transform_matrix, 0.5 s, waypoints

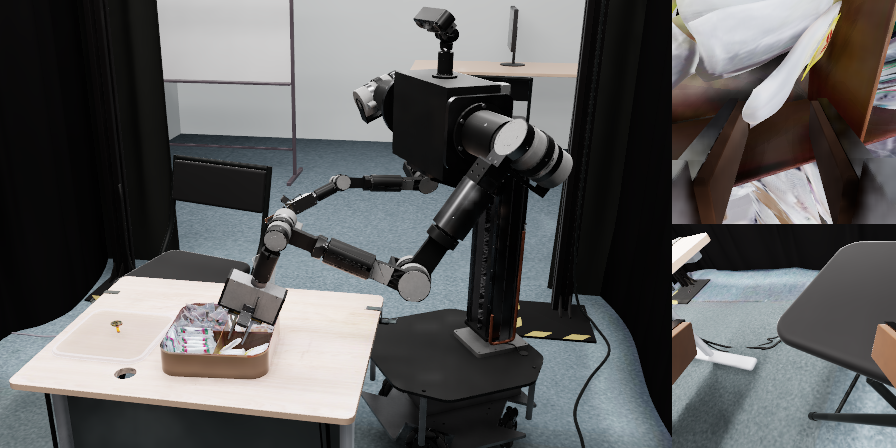R 473 -462 65, 93 1 -36, -11 -94 -32, 74. L 752 280 51, 28 -27 -92, 85 -37 37, 26. Base. Camera 1048 1792 894, -32 -88 -34, -94 34 0
right matrix: 0.345 -0.113 0.932 0.473 -0.343 -0.939 0.013 -0.462 0.874 -0.324 -0.362 0.065; gripper: 0.074
left matrix: 0.440 0.852 0.285 0.752 0.890 -0.369 -0.269 0.280 -0.124 0.372 -0.920 0.051; gripper: 0.026
base: 0.000 0.000 0.000

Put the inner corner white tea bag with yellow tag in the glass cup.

right matrix: 0.345 -0.112 0.932 0.473 -0.343 -0.939 0.013 -0.462 0.874 -0.324 -0.362 0.065
left matrix: 0.433 0.852 0.296 0.757 0.894 -0.364 -0.260 0.280 -0.114 0.377 -0.919 0.055; gripper: 0.024
